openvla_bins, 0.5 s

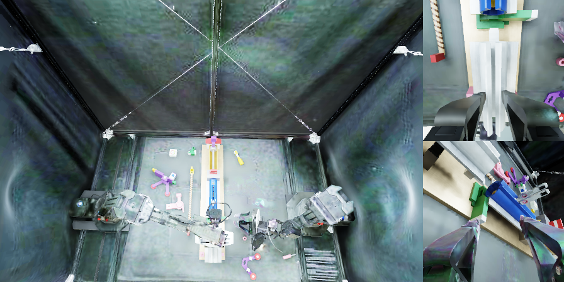R 121 361 1077, -93 -6 36, -11 -90 -41, 48. L 7 435 1018, -3 44 90, 100 3 2, 21. Camera 1216, 2 -45 -89

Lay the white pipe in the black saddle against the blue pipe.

128 128 128 128 128 128 204 128 130 133 128 128 127 0
